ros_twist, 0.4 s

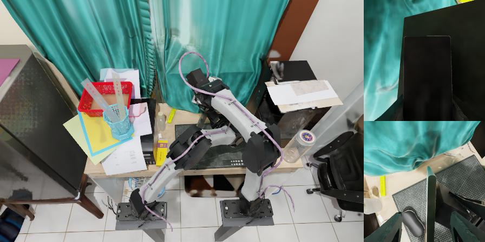R 406 -72 375, 58 -18 -79, -41 -91 -9, 46. L 405 -115 244, 87 42 -26, -49 80 -35, 35. Camera -198 49 1098, 57 -1 -82, -3 -100 -1

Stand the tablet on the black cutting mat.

right_twist: {linear: {x: 0.017, y: -0.006, z: -0.025}, angular: {x: 0.00, y: 0.00, z: 0.00}}
right_gripper: {position: 0.045}
left_twist: {linear: {x: 0.000, y: 0.000, z: 0.005}, angular: {x: 0.00, y: -0.01, z: 0.00}}
left_gripper: {position: 0.000}
